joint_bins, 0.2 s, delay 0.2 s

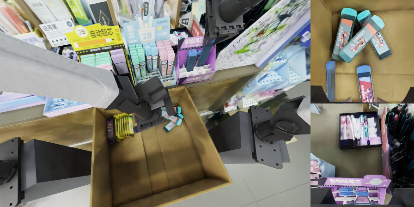R joints -31 78 65 -44 18 25, 282 -254 287, 60 3 -80, 5 -100 0, 27. L joints -5 129 79 -21 2 11, 127 -7 57, 6 -32 -95, -99 -10 -3, 46. Camera -42 -28 519, 48 -7 -88, -14 -99 0

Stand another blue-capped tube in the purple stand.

128 128 128 128 128 128 58 128 129 127 129 129 128 161
